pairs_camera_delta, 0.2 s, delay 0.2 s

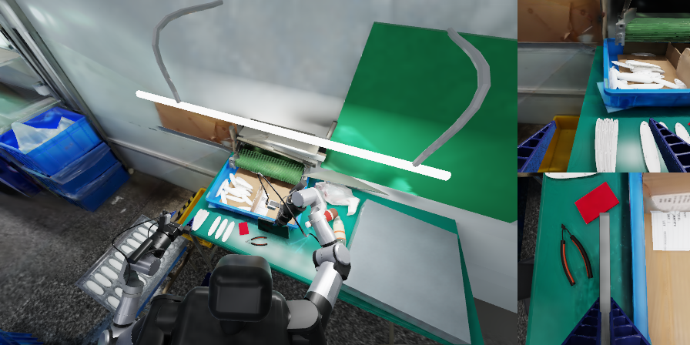R 81 273 1098, -52 56 65, 31 -59 75, 10. L -374 212 1029, 30 -53 79, 95 23 -20, 103. Camera 1120, 2 -64 -77

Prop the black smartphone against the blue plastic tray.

R: position x=+2 y=+10 z=+16 rotation rx=+0.0 ry=+0.2 rz=+0.0 grip=-10
